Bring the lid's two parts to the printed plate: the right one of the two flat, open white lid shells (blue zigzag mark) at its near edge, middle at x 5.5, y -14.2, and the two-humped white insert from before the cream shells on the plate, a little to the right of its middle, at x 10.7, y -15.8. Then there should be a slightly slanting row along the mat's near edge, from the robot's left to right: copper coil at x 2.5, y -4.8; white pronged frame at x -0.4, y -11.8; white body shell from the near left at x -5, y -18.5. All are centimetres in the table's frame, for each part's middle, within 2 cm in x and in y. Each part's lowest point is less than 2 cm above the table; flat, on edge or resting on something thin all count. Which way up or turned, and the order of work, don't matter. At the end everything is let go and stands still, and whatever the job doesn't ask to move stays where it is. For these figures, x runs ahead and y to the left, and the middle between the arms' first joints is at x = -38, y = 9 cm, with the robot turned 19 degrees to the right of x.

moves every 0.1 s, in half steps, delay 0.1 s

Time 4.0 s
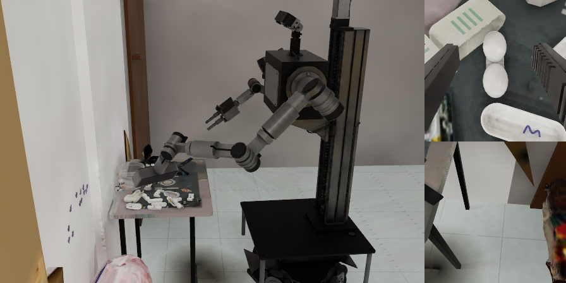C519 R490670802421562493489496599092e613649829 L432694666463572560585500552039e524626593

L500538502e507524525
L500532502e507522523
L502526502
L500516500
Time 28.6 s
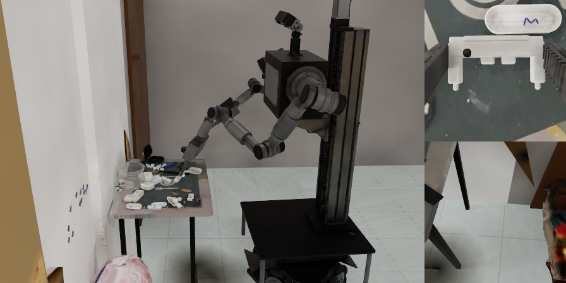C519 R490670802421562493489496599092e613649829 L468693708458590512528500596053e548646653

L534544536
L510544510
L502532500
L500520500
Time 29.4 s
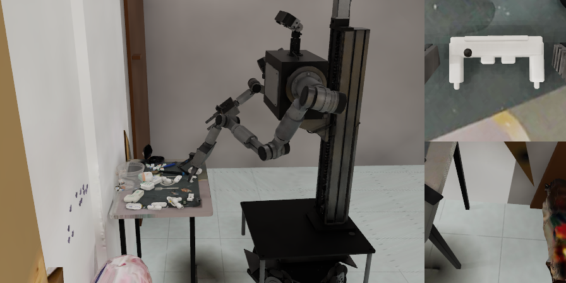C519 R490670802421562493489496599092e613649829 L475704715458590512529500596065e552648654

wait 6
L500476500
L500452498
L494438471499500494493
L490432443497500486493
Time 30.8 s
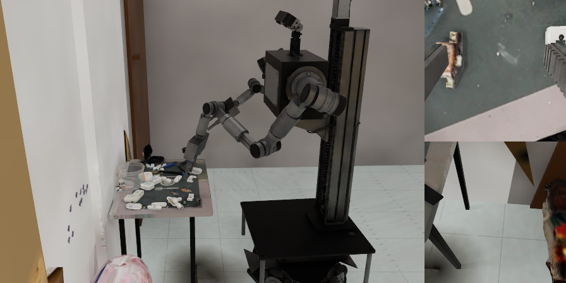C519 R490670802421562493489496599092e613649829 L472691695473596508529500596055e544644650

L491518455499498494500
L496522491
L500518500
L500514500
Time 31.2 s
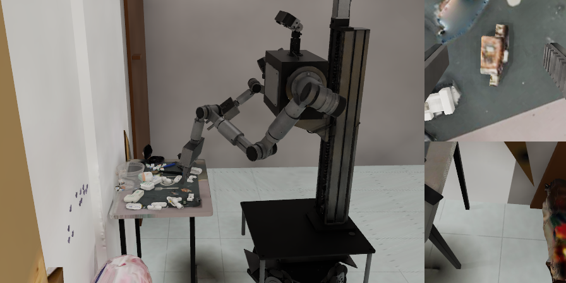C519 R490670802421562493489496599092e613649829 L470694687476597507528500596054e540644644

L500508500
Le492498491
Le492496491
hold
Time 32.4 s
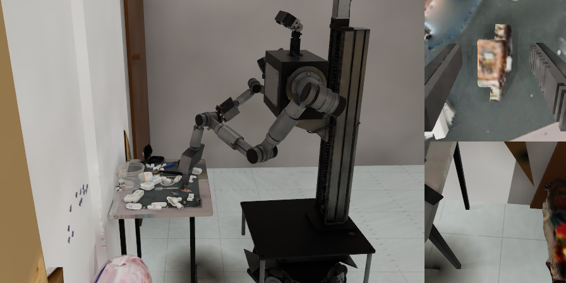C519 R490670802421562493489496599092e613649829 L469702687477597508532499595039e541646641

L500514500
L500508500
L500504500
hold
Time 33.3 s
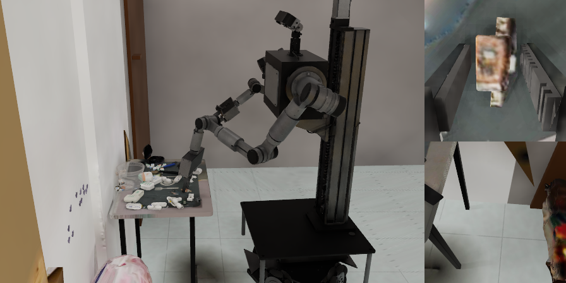C519 R490670802421562493489496599092e613649829 L470705687477597508532500595025e541646641

L500498500500500500491
L500500500500500500491
L500500500500500500491
L500486500
L500472500
L500468500
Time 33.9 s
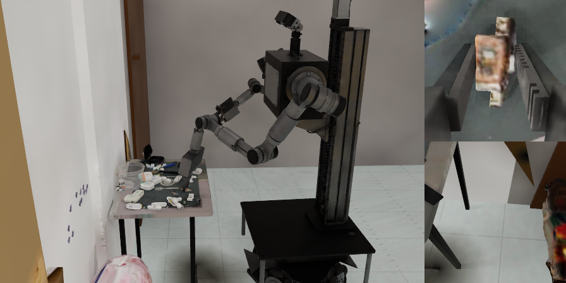C519 R490670802421562493489496599092e613649829 L470703687477597508532500595022e541646641

L500464500
L500480500
L500496500
hold
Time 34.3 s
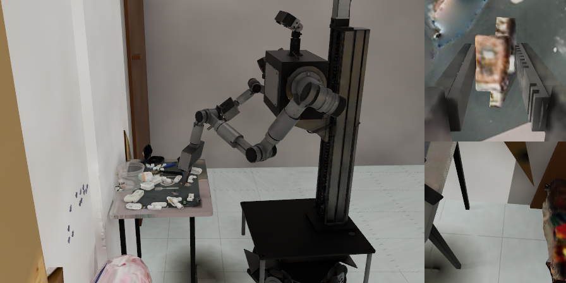C519 R490670802421562493489496599092e613649829 L469698687476597508532500595022e540645642

hold
L514500520
L529500539
L529512541
L526524536
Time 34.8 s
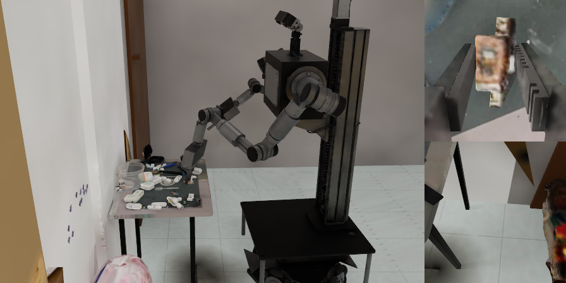C519 R490670802421562493489496599092e613649829 L473698692477597508532500595022e541645644

L514528520
L506526507e498502492
L502518502e496502489
L500514498
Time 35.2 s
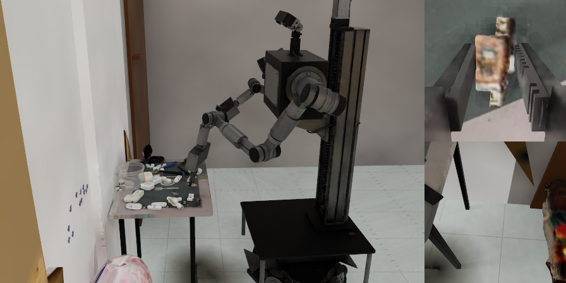C519 R490670802421562493489496599092e613649829 L476703696477597508532500595022e543646645

L500506500500500500514
L500500500500500500512
L500500500500500500505
hold
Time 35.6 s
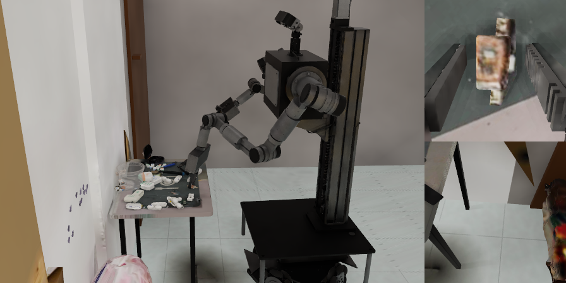C519 R490670802421562493489496599092e613649829 L476704696477597508532500595034e543646644

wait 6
L500472500
L500444500
L505418483500500500511
L509402465500500500511
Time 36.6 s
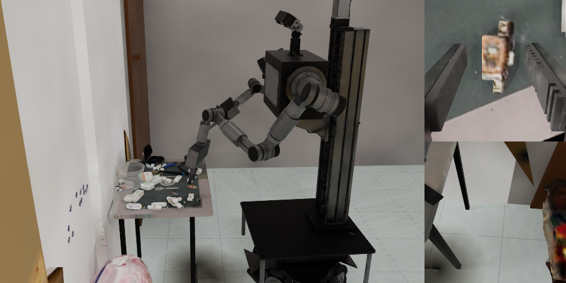C519 R490670802421562493489496599092e613649829 L476696695477597508532500595037e542645644

L517422433500500500538
L526444407500500500534
L522464418498500500537
L518474439500500500524
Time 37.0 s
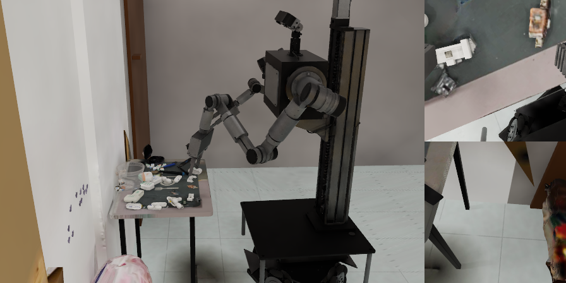C519 R490670802421562493489496599092e613649829 L480680680476597508532500595074e540646639

L510486467500500500511
L500498492
hold
hold
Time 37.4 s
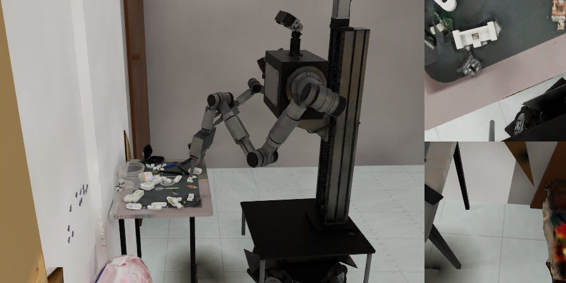C519 R490670802421562493489496599092e613649829 L482677674476597507532500595092e541647636

hold
hold
hold
hold
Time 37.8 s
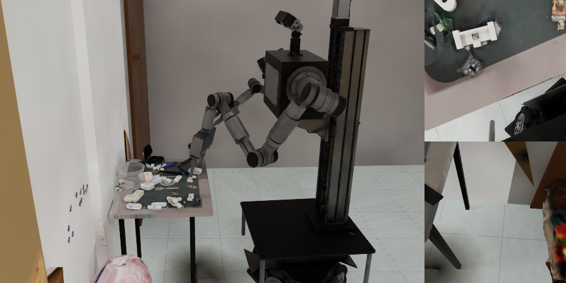C519 R490670802421562493489496599092e613649829 L482678674476597507532500595092e541647636

hold
hold
hold
hold
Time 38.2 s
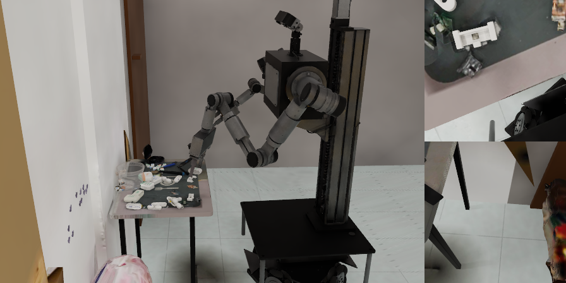C519 R490670802421562493489496599092e613649829 L482678674476597507532500595092e541647636

hold
hold
hold
hold
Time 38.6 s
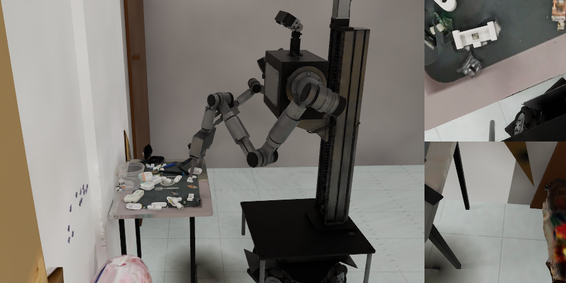C519 R490670802421562493489496599092e613649829 L482678674476597507532501595092e541647636

done
